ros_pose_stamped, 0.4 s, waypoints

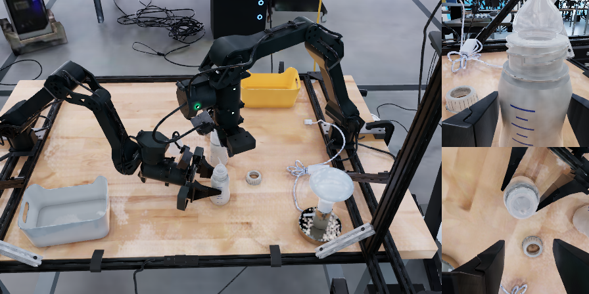R -179 -116 172, 0 -2 -100, 91 41 -1, 36. L -191 -97 58, -24 -97 -10, -97 24 1, 46. Camera -873 -73 813, 74 -3 -68, -3 -100 1
right_pose: {position: {x: -0.1794, y: -0.1158, z: 0.1718}, orientation: {x: 0.543, y: 0.840, z: -0.008, w: 0.006}}
right_gripper: {position: 0.0361}
left_pose: {position: {x: -0.1907, y: -0.0965, z: 0.0584}, orientation: {x: 0.461, y: -0.583, z: 0.411, w: 0.528}}
left_gripper: {position: 0.0464}

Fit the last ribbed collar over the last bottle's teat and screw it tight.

right_pose: {position: {x: -0.1511, y: -0.1574, z: 0.1739}, orientation: {x: 0.130, y: 0.992, z: -0.007, w: 0.008}}
right_gripper: {position: 0.0437}
left_pose: {position: {x: -0.1906, y: -0.0965, z: 0.0584}, orientation: {x: 0.461, y: -0.583, z: 0.411, w: 0.528}}
left_gripper: {position: 0.0007}
